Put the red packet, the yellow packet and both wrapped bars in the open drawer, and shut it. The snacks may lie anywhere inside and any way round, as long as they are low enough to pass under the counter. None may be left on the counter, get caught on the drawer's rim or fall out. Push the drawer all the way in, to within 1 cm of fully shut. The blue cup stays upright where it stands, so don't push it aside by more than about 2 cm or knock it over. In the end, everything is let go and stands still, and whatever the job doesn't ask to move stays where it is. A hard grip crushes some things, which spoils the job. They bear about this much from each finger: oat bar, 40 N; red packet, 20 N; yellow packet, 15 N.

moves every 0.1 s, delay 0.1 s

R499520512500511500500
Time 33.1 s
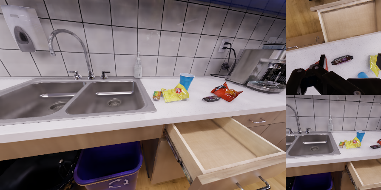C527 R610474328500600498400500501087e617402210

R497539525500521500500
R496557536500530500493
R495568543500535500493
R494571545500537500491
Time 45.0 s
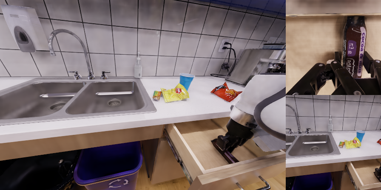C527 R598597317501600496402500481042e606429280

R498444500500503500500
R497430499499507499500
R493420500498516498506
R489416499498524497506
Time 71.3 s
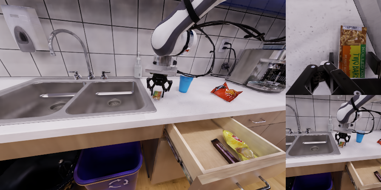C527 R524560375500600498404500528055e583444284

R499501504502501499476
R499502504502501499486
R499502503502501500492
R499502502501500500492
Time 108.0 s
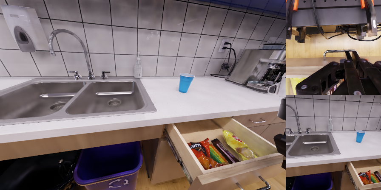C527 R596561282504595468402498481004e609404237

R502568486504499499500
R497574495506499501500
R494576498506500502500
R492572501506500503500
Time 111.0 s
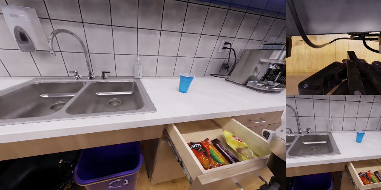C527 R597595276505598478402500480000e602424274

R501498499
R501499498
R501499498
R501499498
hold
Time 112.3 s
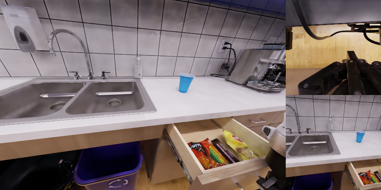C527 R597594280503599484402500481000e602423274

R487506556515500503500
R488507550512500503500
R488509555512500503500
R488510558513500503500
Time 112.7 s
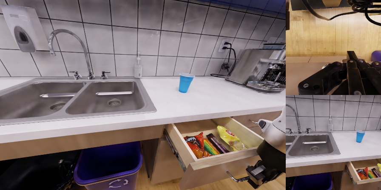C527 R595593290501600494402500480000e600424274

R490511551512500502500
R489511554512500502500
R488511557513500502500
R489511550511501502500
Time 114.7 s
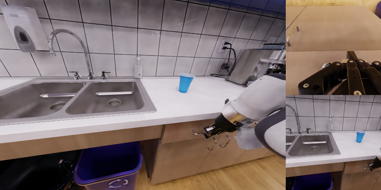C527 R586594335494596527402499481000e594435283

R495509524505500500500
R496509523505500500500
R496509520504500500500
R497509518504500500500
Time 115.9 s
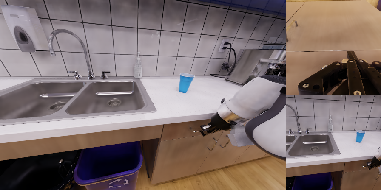C527 R585596339494595530402500482000e593438284

R498502510503499500500
R498501510
R498501510
R498501510
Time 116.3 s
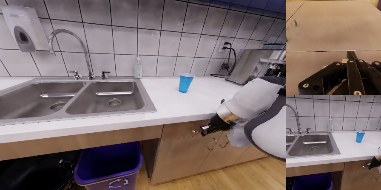C527 R585596339494595530402500481000e593439285

R498501510
R499500509
R499499509
R499499509
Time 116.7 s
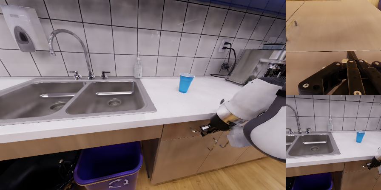C527 R585596339494595530402500481000e593439285

R499499509
R502493492498499500514
R505488475494499499512
R509474459489499498539
R512461444484499497530
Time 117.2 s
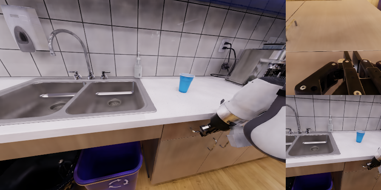C527 R585596339494595530402500481012e594438284

R513443436480499496540
R513428434477499496540
R512439446482498497540
R513455458488498498540
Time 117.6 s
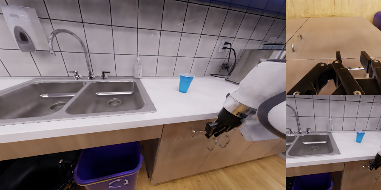C527 R586584328497599515401500483043e599425274

R513476467493497498539
R510494470494497498530
R507501474495497498521
R506503477495497498513
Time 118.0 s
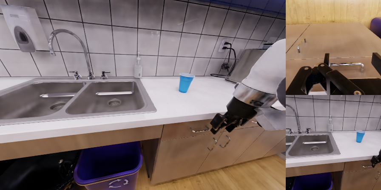C527 R588575324498599511402500482078e605416264

R505500483496498499500
R504497490
R503496497
R501496500
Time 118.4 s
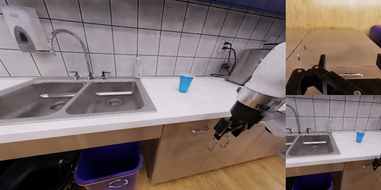C527 R589577319498600506402500481086e606415264

R500497501
hold
hold
hold
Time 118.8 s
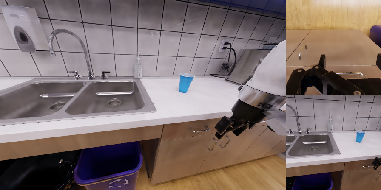C527 R589575319499600507402500480086e606414263

hold
hold
hold
hold
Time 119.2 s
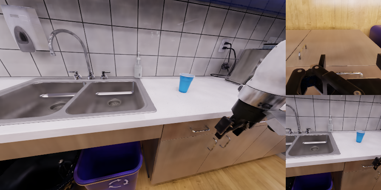C527 R589575319499600507402500480086e606414263

hold
hold
hold
hold
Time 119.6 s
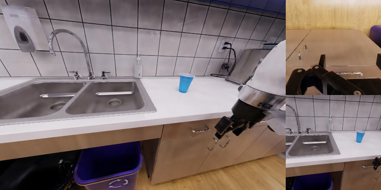C527 R589575319499600507402500480086e606414263

hold
hold
hold
hold
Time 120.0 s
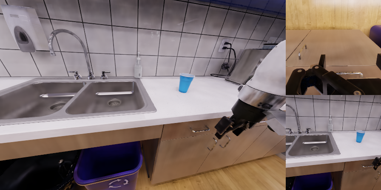C527 R589575319499600507402500480086e606414263

done
